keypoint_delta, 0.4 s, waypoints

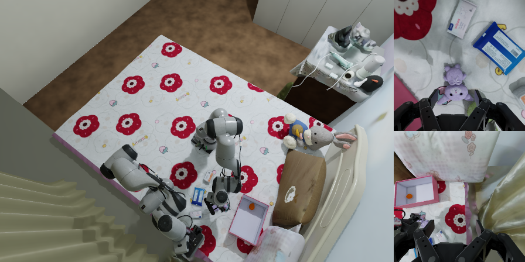R -3 1297 -97, 39 88 -29, -61 1 -80, 90. L 154 1635 136, 1 100 -3, -47 3 88, 80. Camera 1729, 0 91 41, 100 0 0

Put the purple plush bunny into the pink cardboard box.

L502569489496497499497502510
